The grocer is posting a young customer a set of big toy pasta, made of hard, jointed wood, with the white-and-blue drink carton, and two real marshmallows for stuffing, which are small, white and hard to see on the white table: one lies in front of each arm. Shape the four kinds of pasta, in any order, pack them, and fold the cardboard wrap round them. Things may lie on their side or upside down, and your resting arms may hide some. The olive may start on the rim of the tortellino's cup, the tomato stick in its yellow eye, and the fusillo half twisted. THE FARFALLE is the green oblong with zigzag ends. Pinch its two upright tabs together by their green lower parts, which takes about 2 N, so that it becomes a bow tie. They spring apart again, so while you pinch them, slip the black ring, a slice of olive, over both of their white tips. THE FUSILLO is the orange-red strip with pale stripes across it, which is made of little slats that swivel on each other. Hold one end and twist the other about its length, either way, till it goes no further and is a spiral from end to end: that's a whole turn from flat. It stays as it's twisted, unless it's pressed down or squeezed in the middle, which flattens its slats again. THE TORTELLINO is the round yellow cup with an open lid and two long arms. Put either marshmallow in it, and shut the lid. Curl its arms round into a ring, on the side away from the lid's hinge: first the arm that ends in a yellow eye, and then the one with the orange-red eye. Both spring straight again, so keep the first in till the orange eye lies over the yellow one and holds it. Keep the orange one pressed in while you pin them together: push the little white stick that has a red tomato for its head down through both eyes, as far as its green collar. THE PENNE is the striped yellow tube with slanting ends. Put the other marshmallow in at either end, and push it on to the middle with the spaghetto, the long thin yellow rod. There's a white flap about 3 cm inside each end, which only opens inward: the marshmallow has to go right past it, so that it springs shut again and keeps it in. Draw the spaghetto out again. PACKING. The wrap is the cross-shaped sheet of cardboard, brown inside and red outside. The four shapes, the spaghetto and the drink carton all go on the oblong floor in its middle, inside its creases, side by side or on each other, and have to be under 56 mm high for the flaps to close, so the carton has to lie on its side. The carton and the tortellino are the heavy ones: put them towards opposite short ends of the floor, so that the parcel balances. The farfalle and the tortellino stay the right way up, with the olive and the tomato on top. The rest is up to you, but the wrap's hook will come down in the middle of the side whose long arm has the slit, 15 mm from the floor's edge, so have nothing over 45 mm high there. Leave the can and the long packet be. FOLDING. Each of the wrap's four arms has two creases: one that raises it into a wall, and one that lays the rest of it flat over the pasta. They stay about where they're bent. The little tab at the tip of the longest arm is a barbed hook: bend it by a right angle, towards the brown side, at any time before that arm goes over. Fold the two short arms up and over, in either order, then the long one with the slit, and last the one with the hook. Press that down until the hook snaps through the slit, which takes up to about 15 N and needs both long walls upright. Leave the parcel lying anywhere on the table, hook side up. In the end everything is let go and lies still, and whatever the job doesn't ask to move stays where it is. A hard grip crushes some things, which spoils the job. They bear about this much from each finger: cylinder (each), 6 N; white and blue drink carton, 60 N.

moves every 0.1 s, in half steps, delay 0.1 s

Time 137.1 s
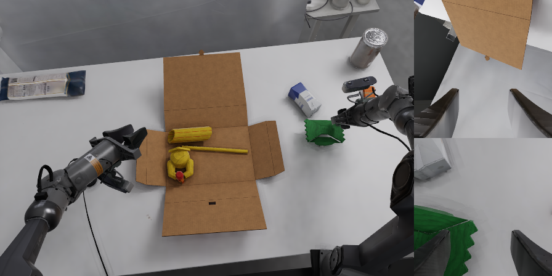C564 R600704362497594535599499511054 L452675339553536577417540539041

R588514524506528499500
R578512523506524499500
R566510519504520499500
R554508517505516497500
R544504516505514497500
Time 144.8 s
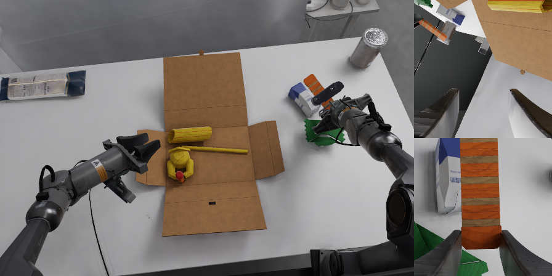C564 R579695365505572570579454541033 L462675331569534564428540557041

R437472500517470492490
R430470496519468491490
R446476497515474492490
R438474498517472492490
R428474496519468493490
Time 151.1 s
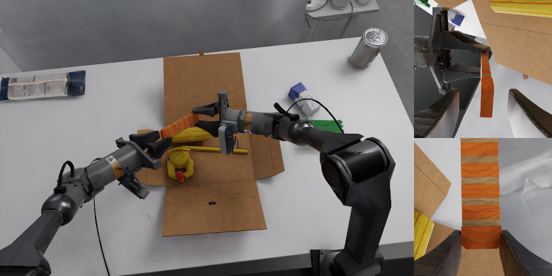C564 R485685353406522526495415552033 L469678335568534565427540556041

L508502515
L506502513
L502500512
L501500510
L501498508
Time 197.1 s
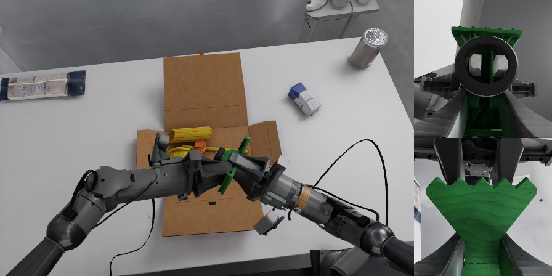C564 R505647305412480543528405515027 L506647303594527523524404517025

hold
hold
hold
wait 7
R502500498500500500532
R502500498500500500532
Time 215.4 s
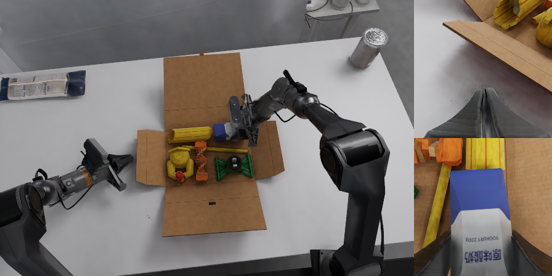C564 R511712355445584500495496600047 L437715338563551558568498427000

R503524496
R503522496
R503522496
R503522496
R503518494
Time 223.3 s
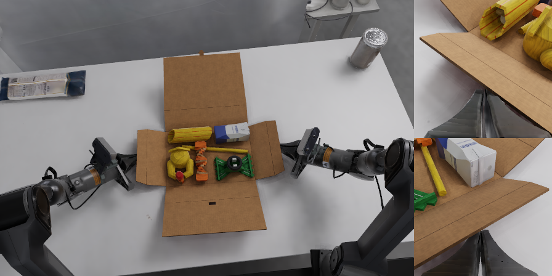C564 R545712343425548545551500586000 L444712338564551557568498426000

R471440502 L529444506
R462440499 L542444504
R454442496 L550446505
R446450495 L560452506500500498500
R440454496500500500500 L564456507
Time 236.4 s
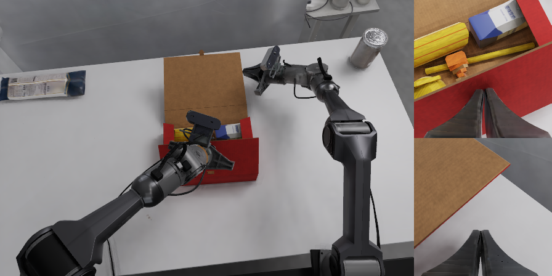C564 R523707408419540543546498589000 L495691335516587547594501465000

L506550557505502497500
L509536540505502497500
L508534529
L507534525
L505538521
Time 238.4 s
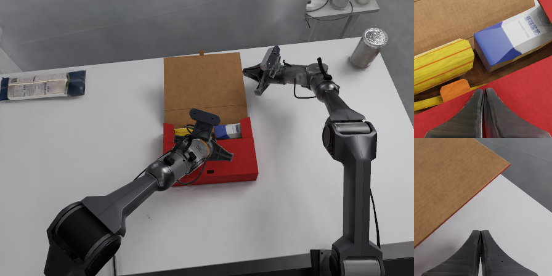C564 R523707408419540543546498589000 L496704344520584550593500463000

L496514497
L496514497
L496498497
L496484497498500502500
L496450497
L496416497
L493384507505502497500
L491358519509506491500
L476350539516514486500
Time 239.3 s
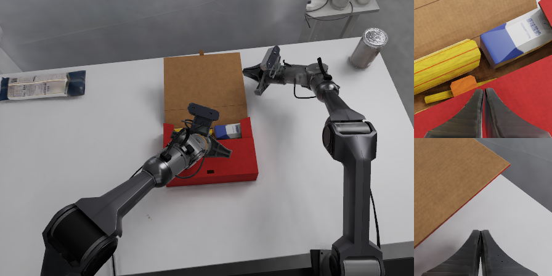C564 R523707408419540543546498589000 L493694345517586548593502463000

L465348552518518484500
L453354562523524481500
L451356566525528481500
L453380564525528481500
L457402561525528481500
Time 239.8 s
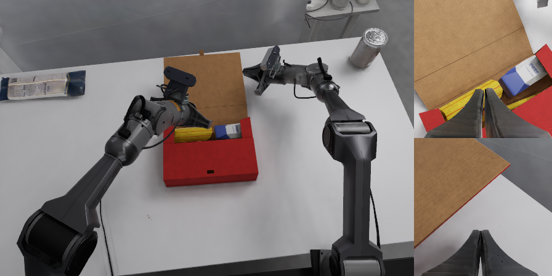C564 R523707408419540543546498589000 L483672359532578553587497451000

L462422555523528483500
L464454556523528483500
L462476555523528483500
L464488556525528483500
L468500554524524485500
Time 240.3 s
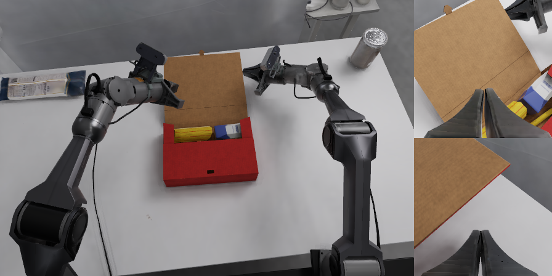C564 R523707408419540543546498589000 L472670371549569554578493437000

L473510549524522485500
L476516545524520487500
L485502532520514489500
L486510528517514490500
L488520527517514490500
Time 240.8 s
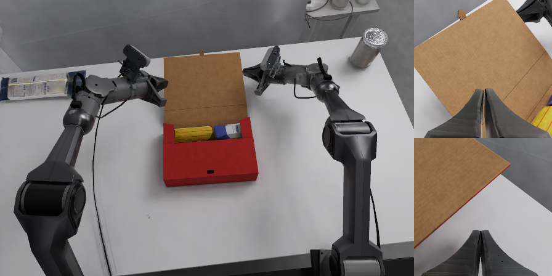C564 R523707408419540543546498589000 L465681381560559554570495429000

L484532530517516490500
L491518523515512490500
L491518523515512490500
L493518525517514490500
L488528531517516490500
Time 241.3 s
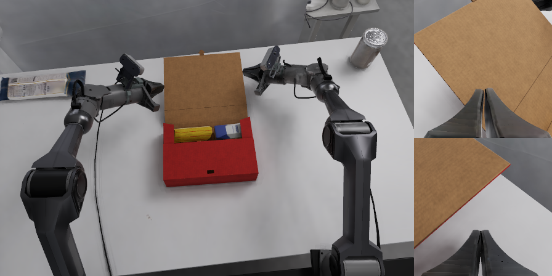C564 R523707408419540543546498589000 L460696386566554553565495424000

L493510525517512492500
L493510525517512490500
L494510527519512491500
L494514529519514491500
L495508525515510492500
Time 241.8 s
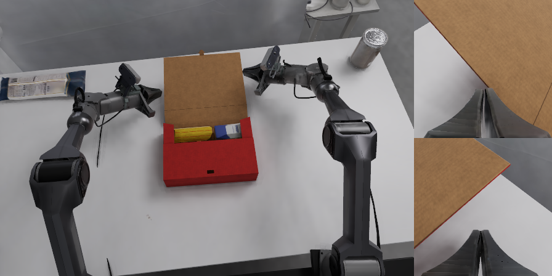C564 R523707408419540543546498589000 L456708390570549551561496421000

L503498525515510492500
L511488524515508492500
L515480522515508494500
L515478520513508494500
L516472518513508494500
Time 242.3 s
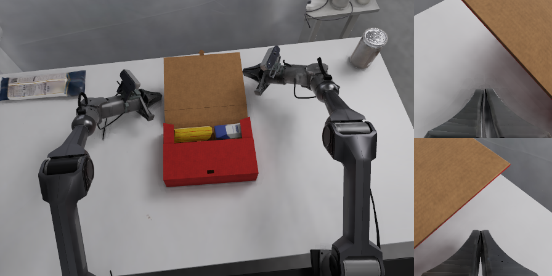C564 R523707408419540543546498589000 L455716393572547551559497419000

L516468516513508494500
L520466515511506495500
L522462515511506495500
L526462514511506495500
L524462513511504495500
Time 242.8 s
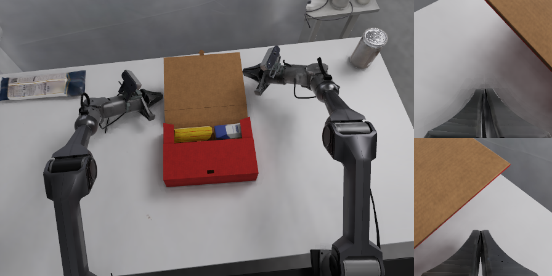C564 R523707408419540543546498589000 L456719395573546550558498418000

L523460509509504495500
L521458507509504495500
L517458506509504495500
L517458508509504495500
L517458508509504495500
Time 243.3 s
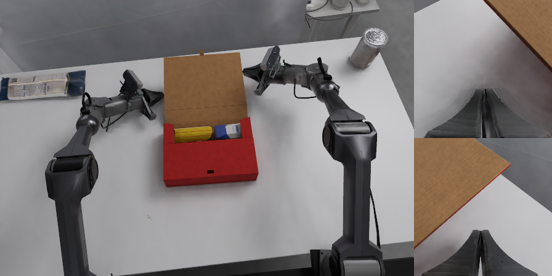C564 R523707408419540543546498589000 L456718396574545551557498418000

L515464506506504497500
L510474501
L506482501
L502486500
L500490502
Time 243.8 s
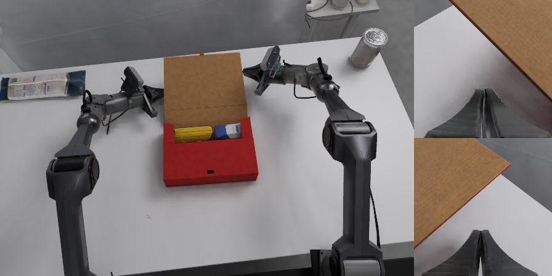C564 R523707408419540543546498589000 L458714396575543550556499417000

L500494500
hold
hold
hold
L500504500
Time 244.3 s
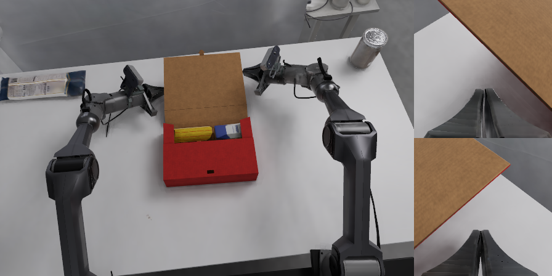C564 R523707408419540543546498589000 L459713397575542551556499417000

L498504500
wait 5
R485504506 L515506506500500498500
R470508510 L529508512
R458510512498500502500 L538510517499498496500
R452512512 L543512522499496496500
R466488510499502504500 L525492526498488498500
R483462508503502508500 L508470527498482498500
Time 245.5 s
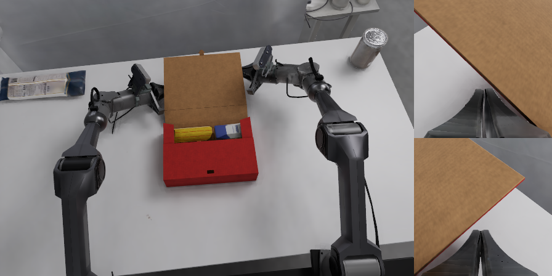C564 R516708409418538542545500589000 L465714399576541550556498417000

R492438503505502511500 L498446526500478498500
R490416501508500513500 L499426524502478498500
R490400486508500513500 L502412518502482498500
R489396474507498511500 L506404513500486498500
R488400456505496509500 L513402494500492500500
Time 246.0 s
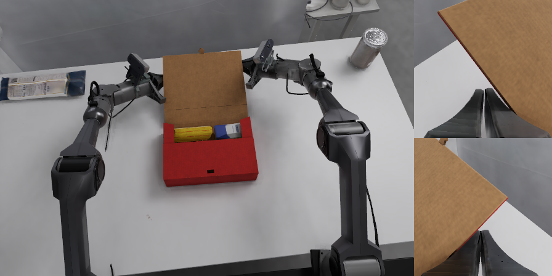C564 R516695409417532545548501588000 L463700404568541560567497426000

R489406446503496505500 L513400482
R489412436504496503500 L515404466
R489418430 L516410454
R490426428502496498500 L518424442
R488432426501496496500 L519432436
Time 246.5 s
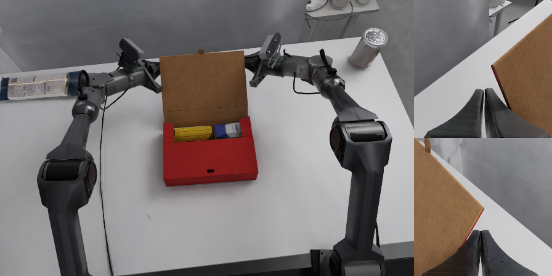C564 R517682399417532545548501588000 L463683398567541562568498427000

R488442426499496494500 L520446430500502502500
R486452421499496492500 L520454428500502502500
R484460423497496492500 L522462430497500504500
R481468429497496492500 L525468439
R481478447497494495500 L522478457
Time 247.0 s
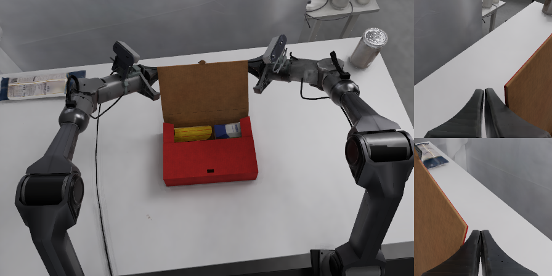C564 R518672385419536545549500587000 L464673384566544562569498428000

R480484451499494496500 L524486461497504504500
R480488451498494498500 L523492463495504505500
R480490451498494498500 L523494465495504505500
R479492459498494498500 L522496471495504505500
R479492465500494498500 L522498475495502503500
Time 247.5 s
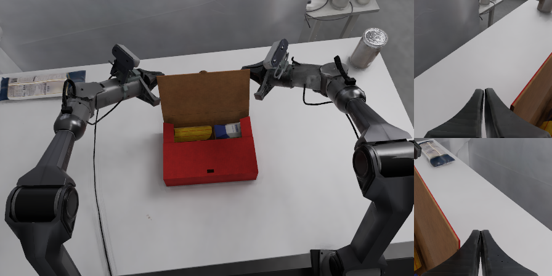C564 R518670380419538545549500587000 L465670379565546561569498428000

R480494467500494498500 L522500475495502503500
R481494465500494498500 L522500475
R481492465500494498500 L522500475497504504500
R479492465500492498500 L522500475497504504500
R480494469500494498500 L519502478497504504500
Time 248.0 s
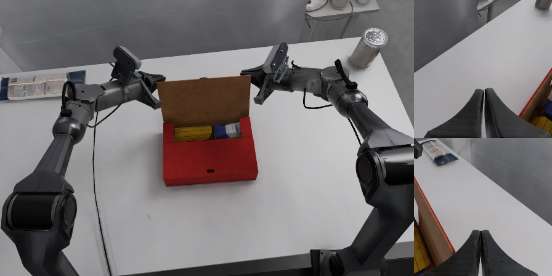C564 R517669376419539545548500587000 L467669375564548559569499427000

R483496475500494498500 L512506485
R486498482 L509506491
R486500484 L509506493
R486498484 L509506493
R488500484 L509506493
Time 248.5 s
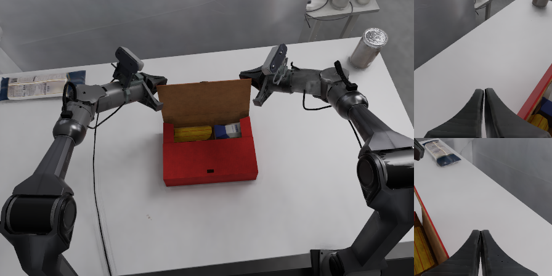C564 R516668375419539544548500588000 L467669374564549559568499427000

R490500486 L507506495
R495502491 L504504499
R495502493 L504504499
R495502495 L504504499
R495502495 L504504501
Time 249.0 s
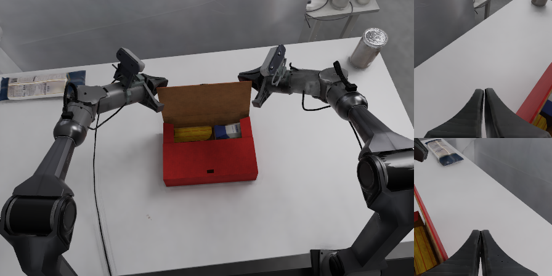C564 R516668374419539543547499588000 L468669373564549559568499427000

R497502495 L504504501
R497502495 L502502500
R497502495 L502502500
R501508496498498498500 L502514500498502500500
R503514496497496495500 L500524500498506500500
R506522497497494494500 L498536500500508502500
R510528497495494493500 L496546499498510500500
R514536498495494493500 L492560497496512501500
R518544500493494491500 L488574496494512501500
R520556503493494489500 L486586498494512503500
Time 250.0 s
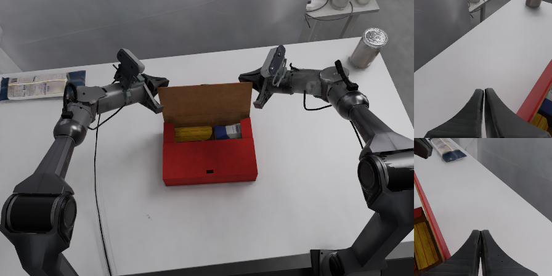C564 R516668373418541541544499590000 L469670373568546557564501423000

R522568505492494487500 L484598500491512505500
R521588509490494485500 L482608500489514507500
R523606511490494483500 L482620502486514510500
R520614517491494481500 L482610500488516511500
R521588525494498485500 L482556502499514506500
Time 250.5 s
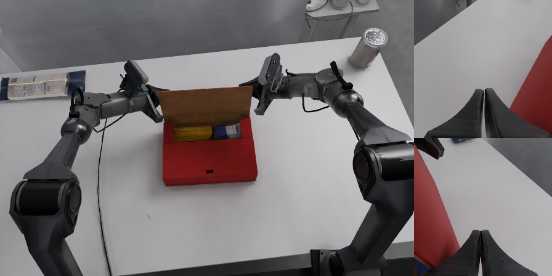C564 R516682371419550532537501593000 L469687373572551547556497417000

R522562519499502490500 L482528496504510503500
R521546511503504494500 L483520490504506501500
R522512503503506496500 L482498483
R521488495500508498500 L483478477
R521472491500510498500 L483464474
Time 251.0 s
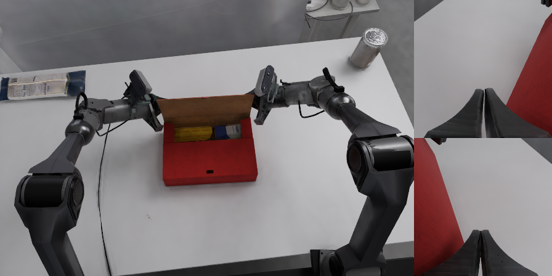C564 R517689368420553528533500594000 L469691369574552543551499414000

R522466489502508498500 L485458474
R519476491502508500500 L485466474
R519488493502508500500 L485476474
R519494496500508500500 L485484478
R518496504502508500500 L484488486
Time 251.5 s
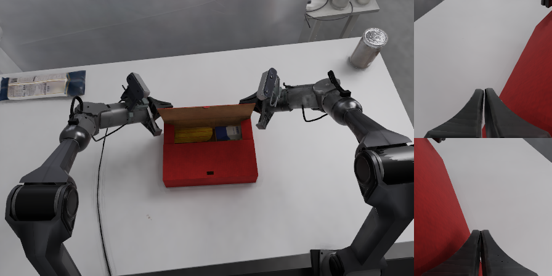C564 R517685363420554528533500594000 L469687363574552543551498414000

R517494506502510500500 L485488488
R518494504502510500500 L485488488
R518494502502510500500 L485486488
R517494506504508501500 L485486490
R518494513504508501500 L484486496
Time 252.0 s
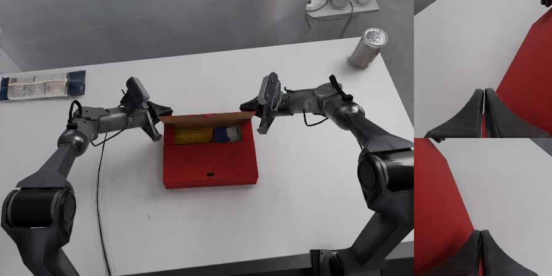C564 R517685360421554527533501594000 L470687360574552542551498414000

R518494517504510501500 L484488500
R518496519502510500500 L484488502
R517496521502510500500 L483488504
R517496523502510500500 L483490504
R517496523504510501500 L483488504
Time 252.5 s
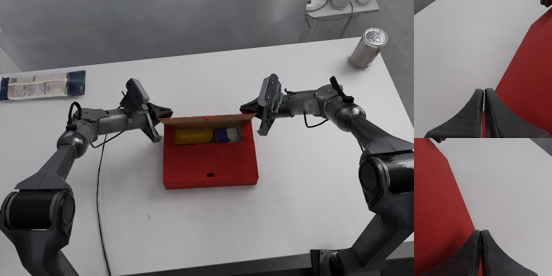C564 R517685359420554528533501594000 L470687360574552543551498414000

R517496521504508501500 L485490504
R514498518502508500500 L489492505
R512498514 L491496505
R507498509 L493496505
R503498505 L495498503
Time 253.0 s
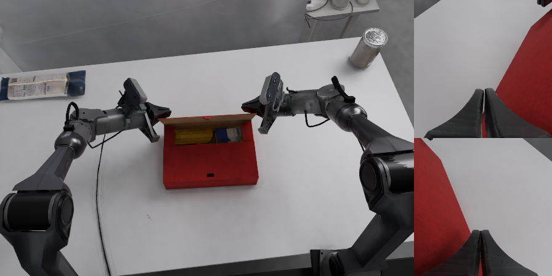C564 R519685361421554531536500593000 L469686360574551543551498414000

hold
hold
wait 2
R507488505 L488496502
R513476508 L475490503
R509448505497500494500 L461482503503500505500
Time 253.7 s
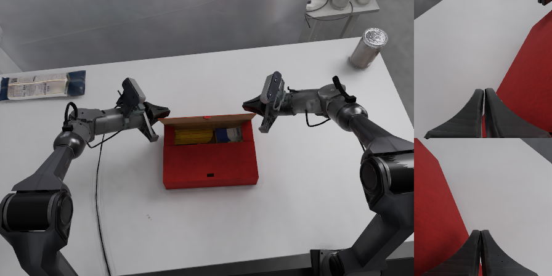C564 R520683363422553532538499593000 L467685360574551544552498415000

R501428494493502489500 L453474502505502509500
R495442489493500489500 L464480499503502508500
R477448477490504485500 L484480496506502515500
R462452469487506480500 L501480492509502521500
R458450466487508478500 L505478495513502524500
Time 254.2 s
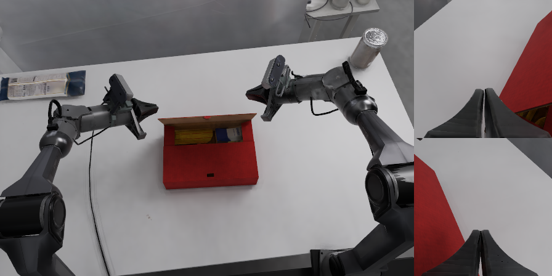C564 R518671362428561532541500591000 L460680360571553546551505414000

R452458465487514474500 L511474495518500531500
R447472462484518468500 L515472494521500537500
R452490467486518470500 L517468492527498542500
R465502475489516474500 L519468491529498542500
R484508486494508485500 L517470490531498541500
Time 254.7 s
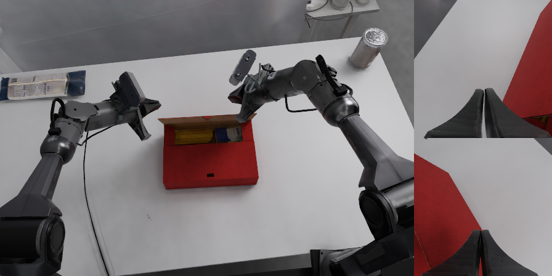C564 R507664354443576532549500587000 L465672358559560553544531416000

R495506495497504492500 L517468492531496539500
R500504500 L517468492534496535500
L519466493536498533500
L519466493538500533500
L521464493540500532500
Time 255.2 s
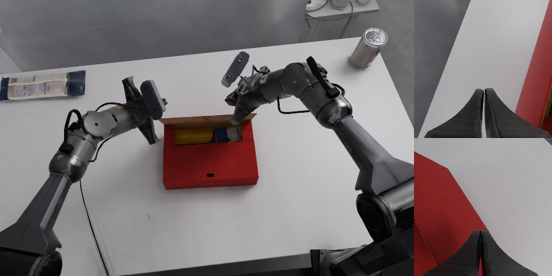C564 R507664354446577533551500586000 L470665354546559567532559426000

R500504500 L521464493542502530500
R500504500 L523464493543502528500
R498504500 L525466491545504526500
R498504500 L527464492545506524500
L530466490547508523500
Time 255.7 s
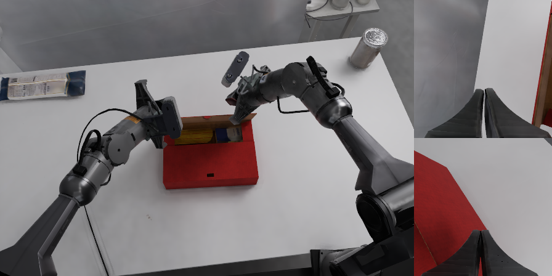C564 R507665354446578533551499586000 L476658351538545581513584447000

L532466490548510521500
L532470488548510521500
L534472488547510523500
L534476486549512523500
L534478485548514521500
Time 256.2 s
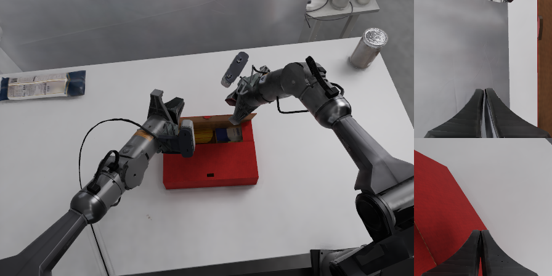C564 R507665354447578533551499586000 L483655348540526588496596473000

L537480483548518517500
L543482480548522515500
L547490478547526512500
L552498477545528510500
L554504475541532508500
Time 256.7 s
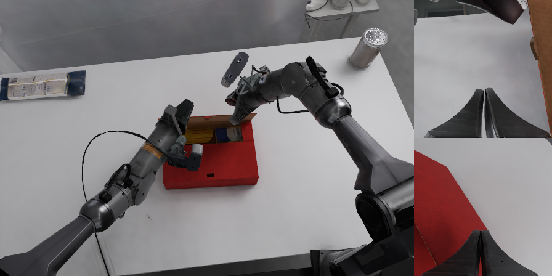C564 R507665354447578533551499586000 L490653344551505586483598504000

L552504475538534505500
L541502479526528502500
L534504486518522500500
L529506494512518498500
L529508498510516497500
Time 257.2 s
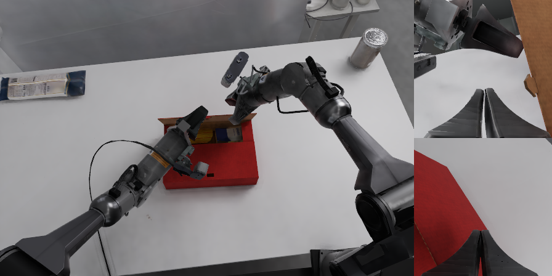C564 R507665354447578533551499586000 L497655341564495577481596521000

L527506498510514497500
L524500501508512497500
L521494507507508495500
L521494511507506495500
L517494506505506495500
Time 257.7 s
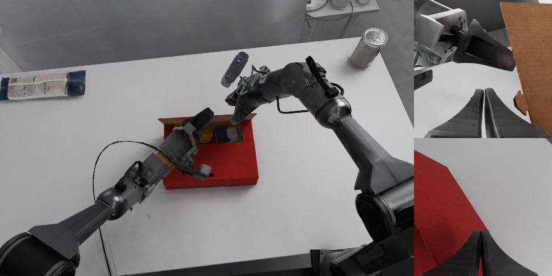C564 R507665354447578533551499586000 L499657342567494574482595524000

L514492502505506497500
L510490499505504497500
L510490497505504497500
L510492497505504497500
L510492499505504497500
